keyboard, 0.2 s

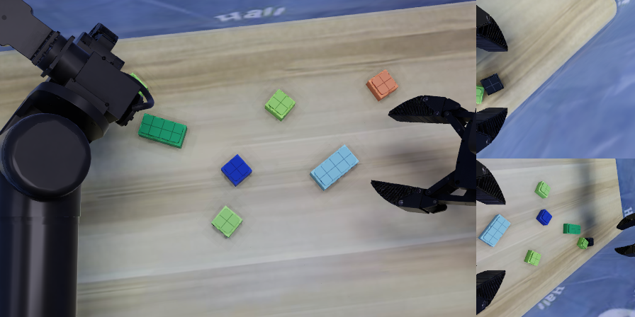R 181 837 169, -72 66 22, 27 -3 96, 83. L -209 854 280, -28 89 35, 60 -12 79, 71. Camera 972, 0 98 19, 100 0 0

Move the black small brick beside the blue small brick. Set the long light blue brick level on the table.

R> a4 f10 w2 q8 x7 L> d9 f12 w2 k3 q7 l3 x10
